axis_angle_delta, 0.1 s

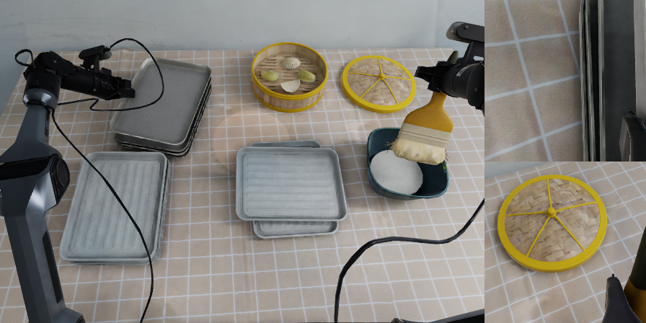R 465 -423 243, 70 -25 -68, -33 -94 0, 29. L 593 286 72, 42 -47 -78, -25 -88 40, 5. Camera -3 -2 727, 50 -1 -86, -2 -100 0

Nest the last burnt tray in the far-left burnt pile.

right position: 0.0 0.0 0.0; rotation: -0.52 0.83 -0.20 0.1; gripper: 0.0
left position: 0.1 0.3 -1.1; rotation: -0.12 0.99 0.03 0.1; gripper: 0.0
